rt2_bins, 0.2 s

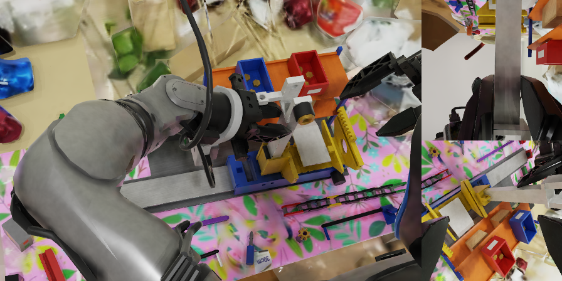R 238 -125 215, 0 68 -74, 44 66 61, 80. L 267 -29 178, -5 -87 -50, 100 -5 -1, 22. Camera 20 194 715, 40 -21 -89, -28 -95 10

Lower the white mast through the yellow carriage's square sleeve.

0 128 128 128 128 128 128 4 128 128 124 128 128 129 227
